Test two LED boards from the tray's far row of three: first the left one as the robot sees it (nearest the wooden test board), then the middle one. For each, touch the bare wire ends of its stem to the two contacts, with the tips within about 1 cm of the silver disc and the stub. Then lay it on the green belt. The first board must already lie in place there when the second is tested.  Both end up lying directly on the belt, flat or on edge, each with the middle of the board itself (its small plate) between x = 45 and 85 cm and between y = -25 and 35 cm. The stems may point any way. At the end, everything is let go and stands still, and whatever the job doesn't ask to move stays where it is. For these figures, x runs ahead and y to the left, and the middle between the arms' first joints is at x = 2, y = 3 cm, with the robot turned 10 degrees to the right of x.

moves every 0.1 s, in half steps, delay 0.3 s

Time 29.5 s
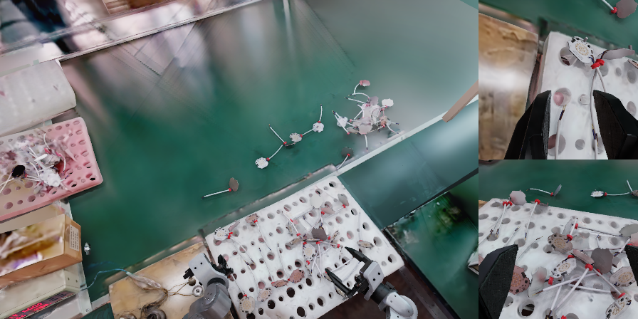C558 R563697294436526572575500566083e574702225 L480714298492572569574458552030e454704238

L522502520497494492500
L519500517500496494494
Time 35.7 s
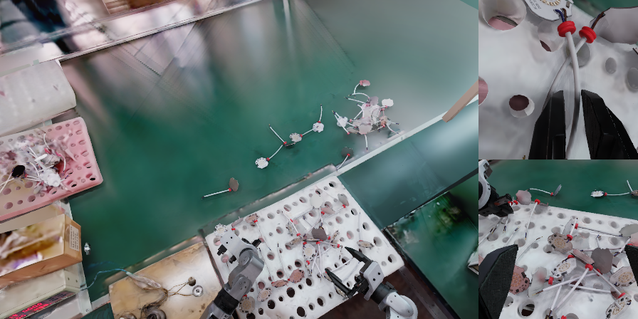C558 R563697294436526572575500566083e574702225 L497731315484580558565464567012e477703251

L503496503
L503496503
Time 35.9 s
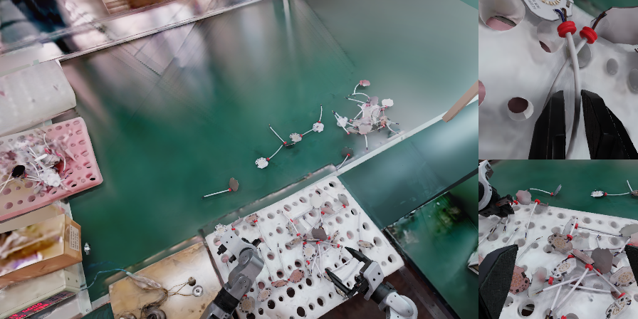C558 R563697294436526572575500566083e574702225 L497731315484580558565464567012e477703251

L503496503
L501496503
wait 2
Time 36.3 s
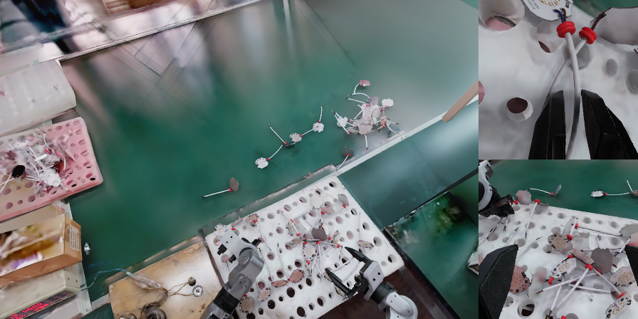C558 R563697294436526572575500566083e574702224 L497731316484580558565464567012e477703251

hold
L500500500500500500488
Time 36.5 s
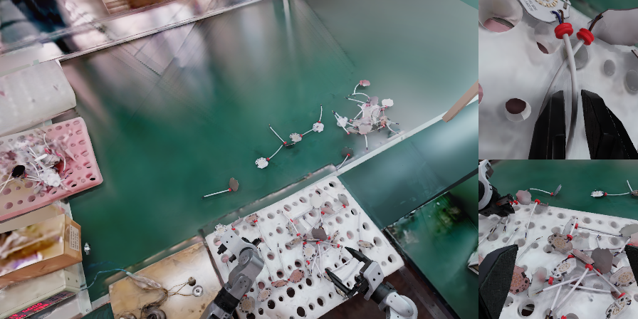C558 R563697294436526572575500566083e574702224 L497731316484580558565464567012e477703251

L500500500500500500488
hold
hold
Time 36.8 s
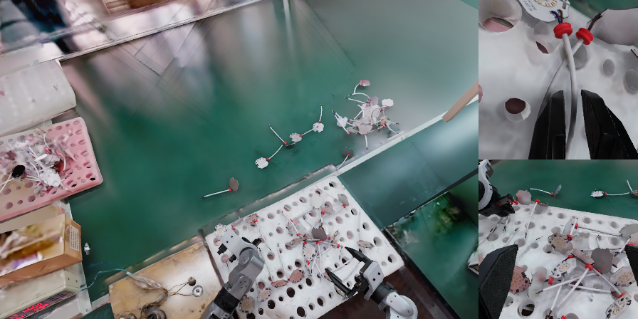C558 R563697294436526572575500566083e574702224 L497731316484580558565464567008e477703251

hold
hold
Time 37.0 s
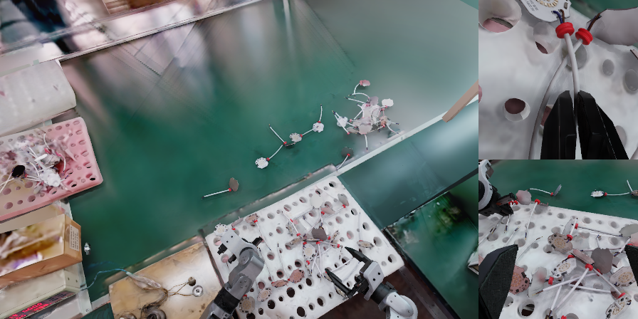C558 R563697294436526572575500566083e574702224 L497731316484580558565464567003e477703251

L500488500
L500478500
L500458500
L500446500
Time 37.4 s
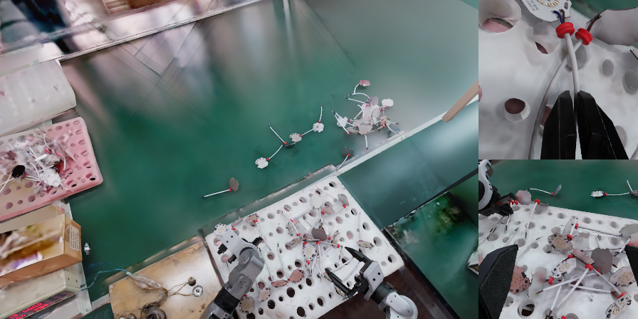C558 R563697294436526572575500566083e574702224 L497731316484580558565464567003e477703251

L499460497
L499482497
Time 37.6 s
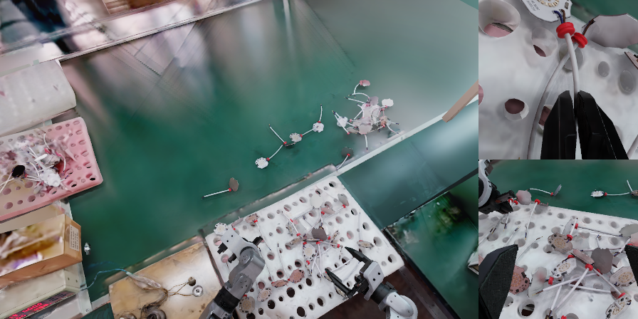C558 R563697294436526572575500566083e574702224 L497728316483579559565464567003e477702252

hold
hold
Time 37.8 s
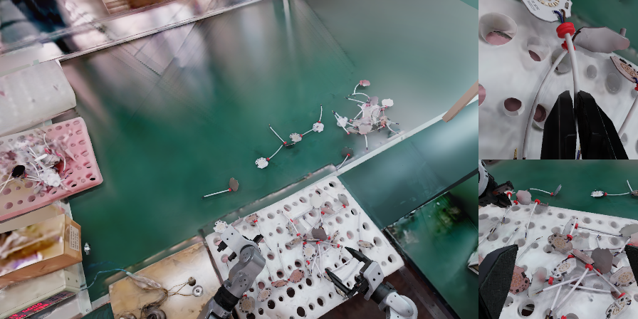C558 R563697294436526572575500566083e574702224 L497724316484579559566464566003e477701253

hold
L489500489501514503499
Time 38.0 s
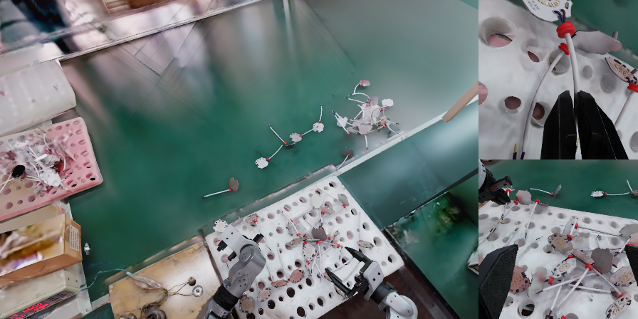C558 R563697294436526572575500566083e574702224 L497722316484579559566464566003e477701254

L482498480505528509499
L475498470508540512499
L483498467508546512499
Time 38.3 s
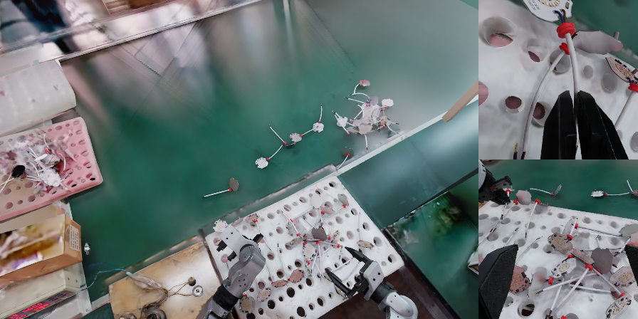C558 R563697294436526572575500566083e574702224 L497722316484579559566464566003e476701253

L484498465507546509499
L480500464505544509499
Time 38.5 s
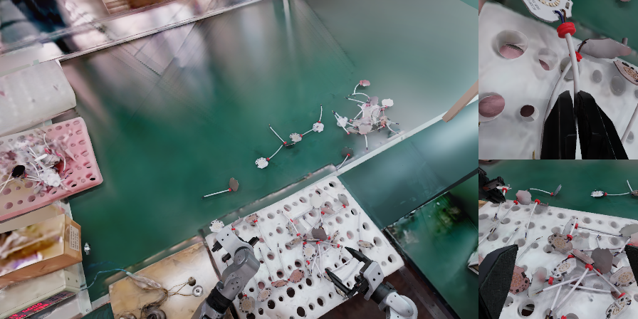C558 R563697294436526572575500566083e574702224 L493722314486578561572466561003e472702252

L480500464505544509499
L474500463505544509499e450500458
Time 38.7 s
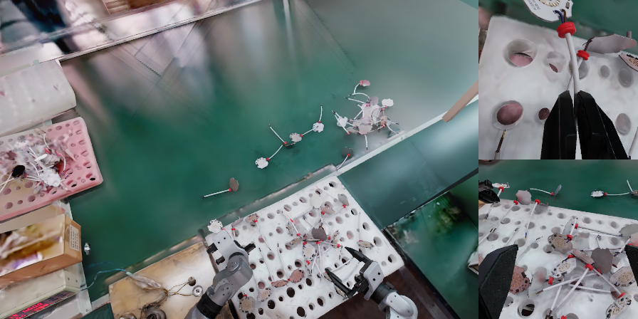C558 R563697294436526572575500566083e574702224 L490722312490576565581468550002e466703249

L475498466506544507499e456498456
L473498467506544507499
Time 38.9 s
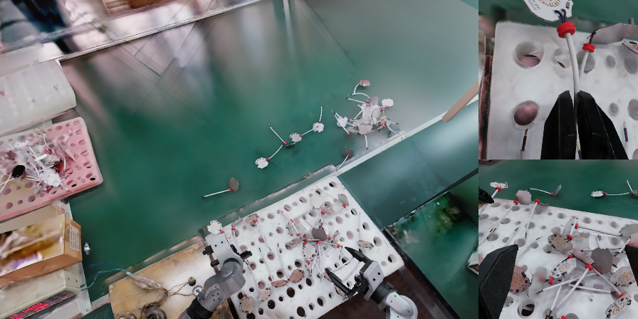C558 R563697294436526572575500566083e574702224 L488722309496574567588470538002e460703246

L467498469507542509499
L472500469505542509499
